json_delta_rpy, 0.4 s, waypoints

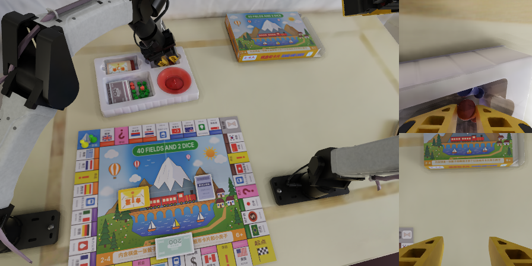R 279 -400 301, 46 -1 -89, -1 -100 1, 37. L 444 -38 21, 8 -42 -90, 8 -90 43, 15. Camera -78 6 558, 43 -16 -89, -16 -98 10

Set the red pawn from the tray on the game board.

{"right": {"position": {"x": 0.0, "y": 0.1, "z": 0.0}, "grip": 0.39}, "left": {"position": {"x": 3.6, "y": -2.4, "z": 33.3}, "rotation": {"roll": -1.9, "pitch": -2.9, "yaw": -0.1}, "grip": 0.10}}
